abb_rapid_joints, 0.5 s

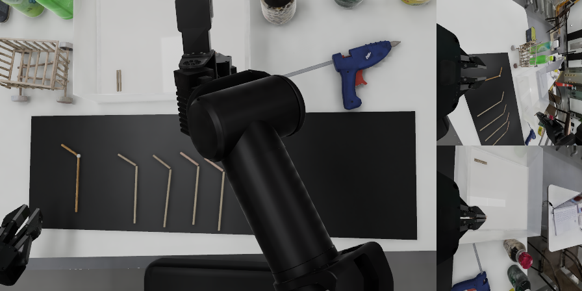R joints -58 -6 49 -43 -79 50 -41, 633 -83 100, 45 1 -89, 1 -100 -1, 4. L joints -18 81 -70 -124 71 0 31, 362 268 104, 71 -21 -67, -28 -96 0, 21. Camera 444 -207 862, 5 16 -99, -1 -99 -16
T_ROB_R: MoveAbsJ [-57.6,-5.8,49.1,-42.7,-78.6,50.5,-41.2], vmax, fine, tool0;
T_ROB_R: g_MoveTo 3.7;
T_ROB_L: MoveAbsJ [-17.8,81.5,-70.3,-124.2,71.2,-0.2,31.4], vmax, fine, tool0;
T_ROB_L: g_MoveTo 20.6;

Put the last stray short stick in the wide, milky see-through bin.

T_ROB_R: MoveAbsJ [-61.0,-0.3,63.6,-26.2,-81.5,40.7,-29.8], vmax, fine, tool0;
T_ROB_R: g_MoveTo 0.0;
T_ROB_L: g_MoveTo 20.8;
